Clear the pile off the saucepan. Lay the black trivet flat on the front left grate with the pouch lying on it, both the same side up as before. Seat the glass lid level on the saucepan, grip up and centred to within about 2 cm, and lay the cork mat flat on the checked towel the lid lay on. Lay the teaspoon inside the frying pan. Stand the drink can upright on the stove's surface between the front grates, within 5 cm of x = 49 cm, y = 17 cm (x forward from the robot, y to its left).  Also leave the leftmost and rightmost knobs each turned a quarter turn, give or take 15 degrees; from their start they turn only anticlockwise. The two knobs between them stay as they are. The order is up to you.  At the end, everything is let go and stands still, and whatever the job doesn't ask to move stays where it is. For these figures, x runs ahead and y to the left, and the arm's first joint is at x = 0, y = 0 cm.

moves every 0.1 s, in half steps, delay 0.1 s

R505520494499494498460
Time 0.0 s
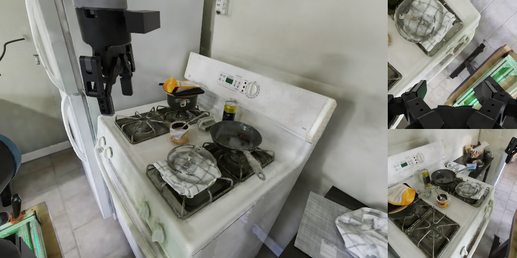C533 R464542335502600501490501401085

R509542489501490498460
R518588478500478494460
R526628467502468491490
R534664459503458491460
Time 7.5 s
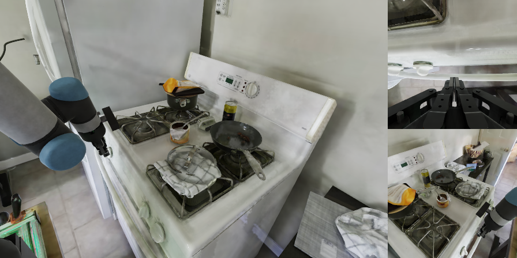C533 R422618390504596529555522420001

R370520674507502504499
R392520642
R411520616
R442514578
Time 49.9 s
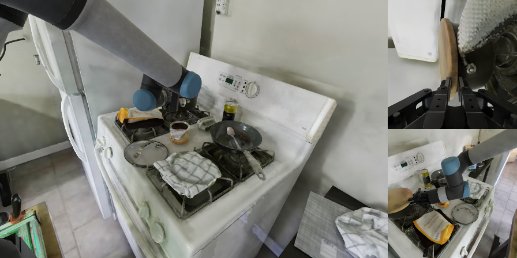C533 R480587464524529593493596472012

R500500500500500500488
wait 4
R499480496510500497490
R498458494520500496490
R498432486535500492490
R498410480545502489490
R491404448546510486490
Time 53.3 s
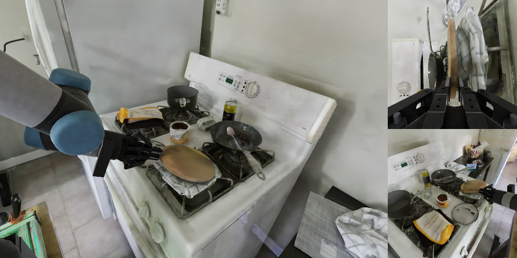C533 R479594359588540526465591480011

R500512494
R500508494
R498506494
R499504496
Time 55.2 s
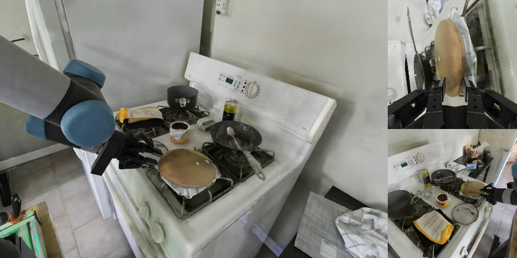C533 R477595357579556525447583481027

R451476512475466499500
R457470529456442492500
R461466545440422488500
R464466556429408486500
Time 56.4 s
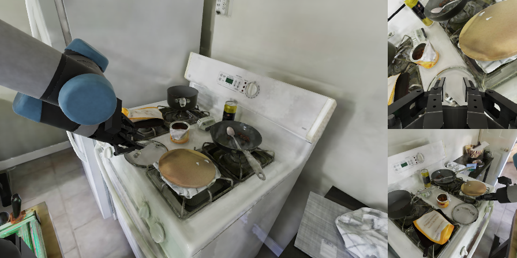C533 R462592373556567549530539413027

R473530564444390452500
R478526554455408459500
R483520547463424465500
R489514533474450476500
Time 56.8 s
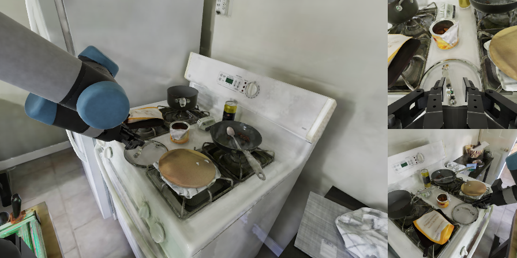C533 R459596379546569556569511429027

R494508523485468486500
R498502515491482492500
R499500511497490497500
R500498508
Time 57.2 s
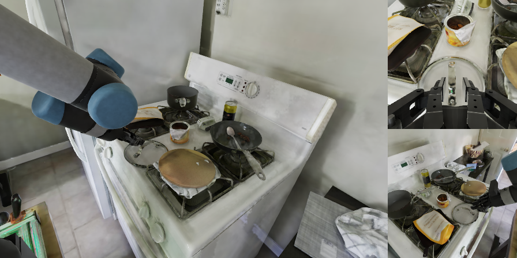C533 R458597381542571557578503438027

R500498508
R502498506
R501498504
hold
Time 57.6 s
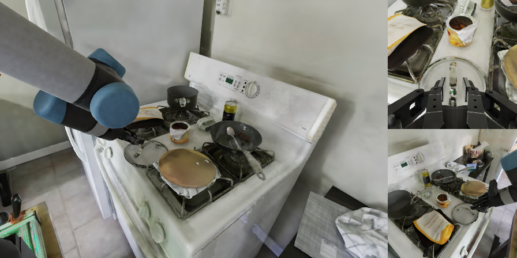C533 R458597382542571557579502439027

hold
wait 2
R507512510500502500513
R515526523500502500513
R525542536499502498513
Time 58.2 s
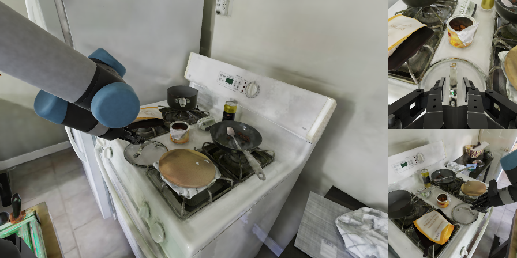C533 R459597383542570557579503439027

R533554549499504498513
R534556551
R534556551
R523542537
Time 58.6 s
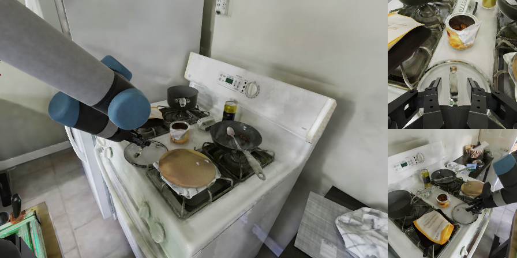C533 R462603389543570557578502438040

R516528525
R510516512
R506508505
R502504501
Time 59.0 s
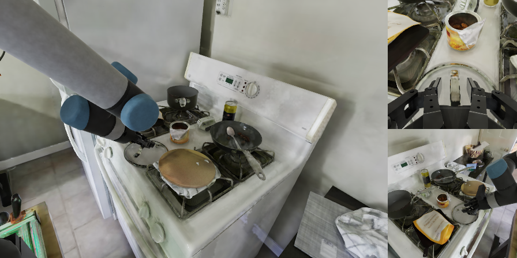C533 R464607392543570557578502438040

hold
hold
hold
hold
R500498500500500500460
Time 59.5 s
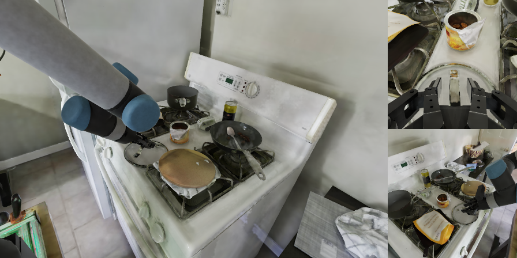C533 R464607392543570556578502438040

R500498500500500500460
R500498500500500500460
hold
R500498500500500500473
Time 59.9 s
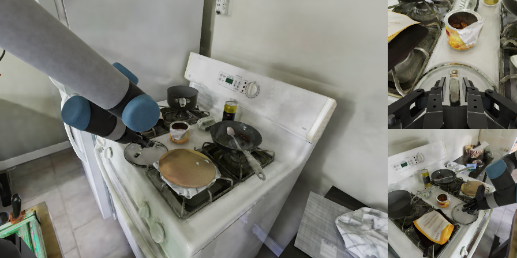C533 R464607392543570556578502438014

R500498500500500500486
R500498500500500500485
R500500500500500500485
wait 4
R500476500
R500452500
R503414510502496499490
R508382519503494497490
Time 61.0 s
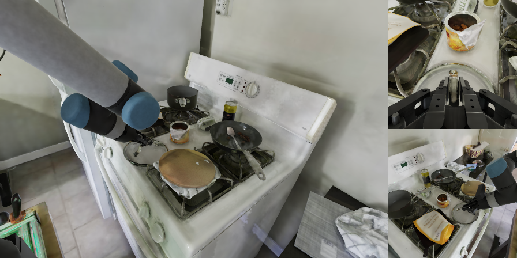C533 R464604392543570556578502438015

R513350544507486494490
R520328567510478491490
R530318593511472488490
R537316612513468486490
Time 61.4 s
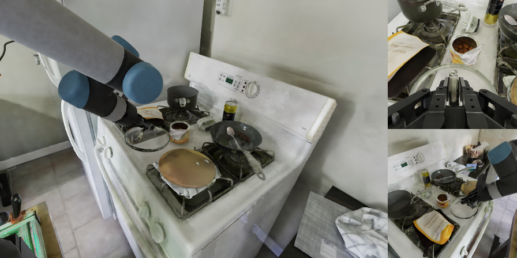C533 R466586397542568561582501443015

R546338641511470488490
R550362662509474489490
R555406686506482492490
R558444702505488494490
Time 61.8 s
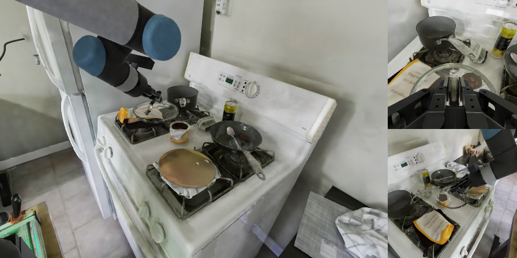C533 R472567415537562569588499453015

R560476712501492498490
R562496717
R565508719
R565514719
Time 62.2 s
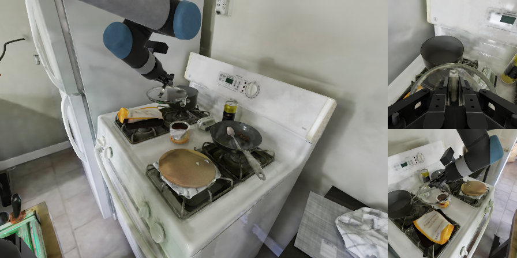C533 R480563440536561570590498456015

R565516719
R565516719
R559528701
R554540682
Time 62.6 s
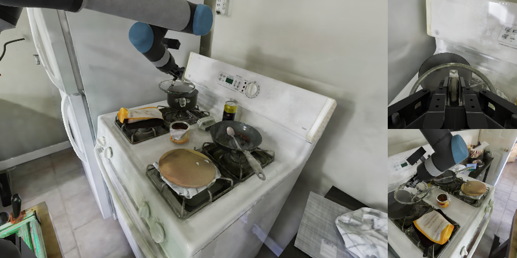C533 R488564466536561570590498456015

R542562642
R531578606
R520578569
R512572542
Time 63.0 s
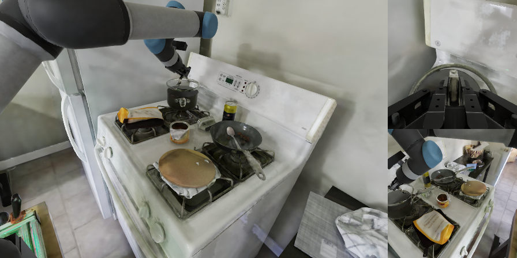C533 R493570483536561570590499456015

R507560523
R503550512
R502536506
R499526502
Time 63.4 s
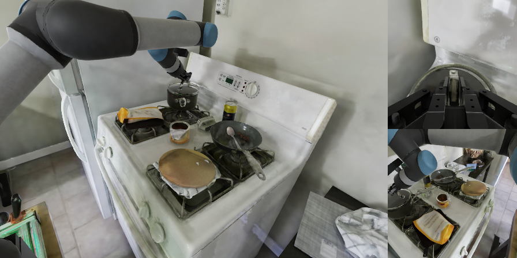C533 R494576486536561571590498456015

R498520501
R498516499
R498514499
R498514499
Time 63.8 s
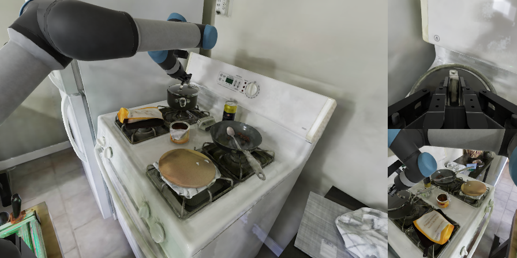C533 R494577486536561571590498456015

R498512499
R499510498
R499506498
hold
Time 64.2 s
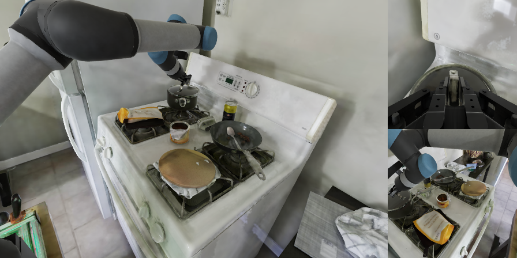C533 R494578486536561570590499456015

hold
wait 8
R499502498500500500540
R499502498500500500540
R494486487500500500540
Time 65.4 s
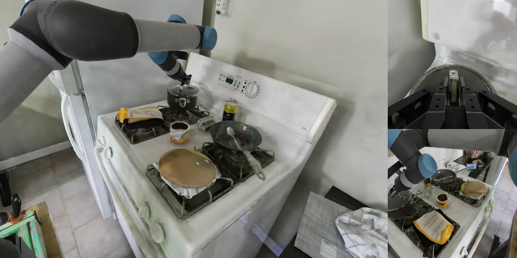C533 R494578486536561571590498456015

R489472476500500500540
R489450455500504500540
R492432438500506500540
R525440409502514499532
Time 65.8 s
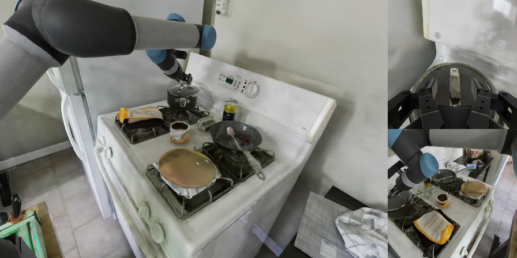C533 R492576483536562570590499455055

R558452385502522499531
R593472364504530499522
R618488350504536499509
R634498339506540498500
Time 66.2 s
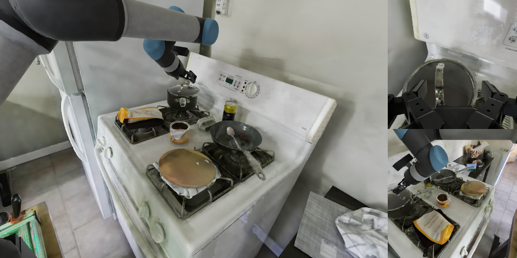C533 R499572469542561567585499447085

R643504335506542498500
R649506333505544496500
R651506332503544497500
R650514343503540497500
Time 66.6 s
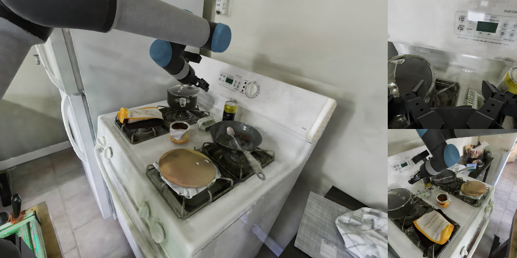C533 R516574450553560560575500434085

R651520353504534499500
R630522382504524499500
R609522409502516499500
R574512441502510499500
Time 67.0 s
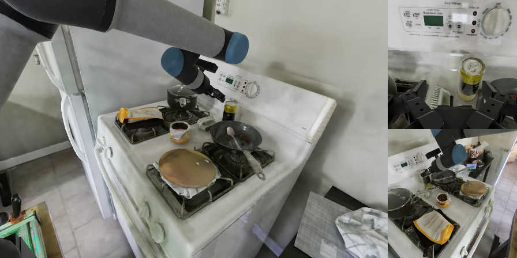C533 R532577434561559553566500424085

R548508465
R527504479
R516500489
R510498493
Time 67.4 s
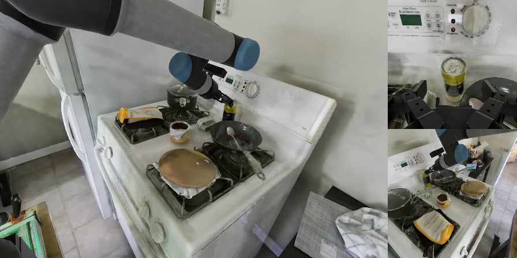C533 R537578431562559552564500423085

R507498496
R505498496
R503498497
R504496499
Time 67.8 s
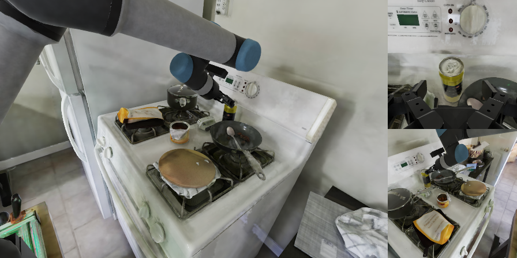C533 R538578430562559552564500423085

hold
hold
hold
hold
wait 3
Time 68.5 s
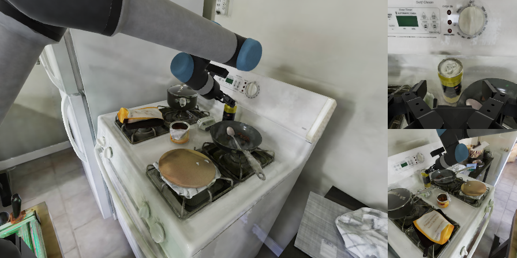C533 R539578430562559552564500423085

R509514518
R519526536
R538544551
R554558563
R560562562
R559562560
